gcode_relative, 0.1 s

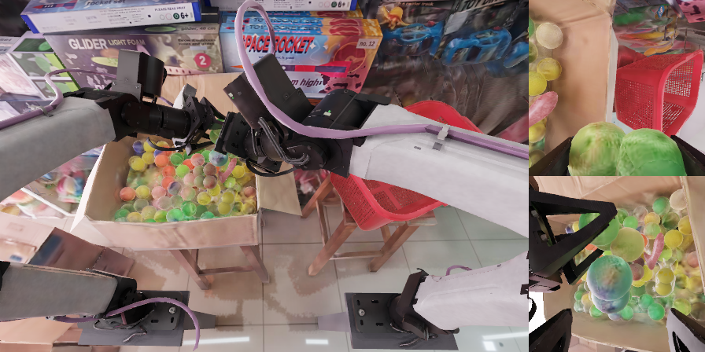R 266 57 1049, 49 49 -72, -3 -81 -58, 62. L 347 110 1001, 38 -67 -64, 16 -63 76, 57. Camera -25 1 1421, 52 1 -85, 1 -100 -1

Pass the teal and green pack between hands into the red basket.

T1 G91 G1 X0.0 Y0.0 Z0.0 A0.0 B0.0 C0.0 S61.7
T2 G91 G1 X0.3 Y0.2 Z0.0 A0.0 B0.0 C0.0 S17.1
